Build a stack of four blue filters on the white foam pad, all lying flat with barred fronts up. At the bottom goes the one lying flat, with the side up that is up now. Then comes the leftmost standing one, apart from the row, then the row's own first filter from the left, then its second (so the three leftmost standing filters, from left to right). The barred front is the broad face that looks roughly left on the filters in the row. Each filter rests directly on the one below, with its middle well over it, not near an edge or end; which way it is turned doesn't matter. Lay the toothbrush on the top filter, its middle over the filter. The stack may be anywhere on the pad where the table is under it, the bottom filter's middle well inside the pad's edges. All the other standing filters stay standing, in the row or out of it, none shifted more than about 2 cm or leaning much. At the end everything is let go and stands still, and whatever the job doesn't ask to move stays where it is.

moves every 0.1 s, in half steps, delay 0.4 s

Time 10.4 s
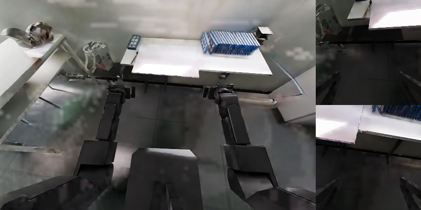C562 R580626347512556582599484496099e584609230 L444628349495556583599514497099e432610233

R498452504e480396497 L494460500e514394496
R498456502e480402497 L492468498e514400496
R498464500e482406497 L494472498e514406496
R500468500e484412496 L496472496e512410496
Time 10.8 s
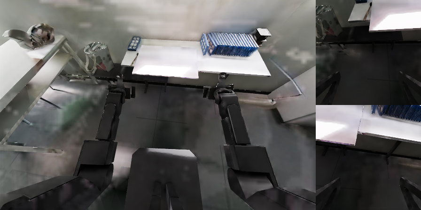C562 R582621346514556582599484494099e585603230 L447623351496556583599514496099e433604235

R498468502e484418499 L494472496e512416495
R498468500e484424499 L496470498e512422495
R496468500e484430497 L498470498e510428498
R500466500e488434499 L500470498e510434498
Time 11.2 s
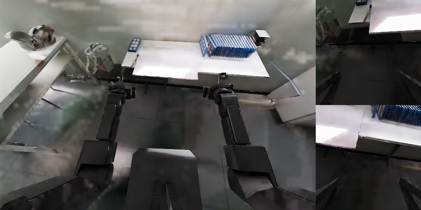C562 R582624344513554583599484495099e585606227 L446627349496555583599514495099e433607233

R500466500e492440498 L502468500e510440498
R500466500e494446498 L504468500e510446498
R500468500e494450498 L504466500e508452498
R500468500e496456498 L502466500e504456498
